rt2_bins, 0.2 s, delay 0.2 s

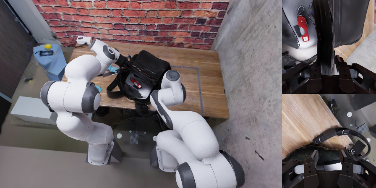R 324 -180 256, 21 -4 -98, -77 61 -19, 46. L 504 71 287, 10 -69 -72, 64 -51 57, 26. Camera -196 -33 1206, 47 2 -88, 8 -100 2

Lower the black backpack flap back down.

0 128 128 128 128 128 128 117 118 134 113 119 114 129 179
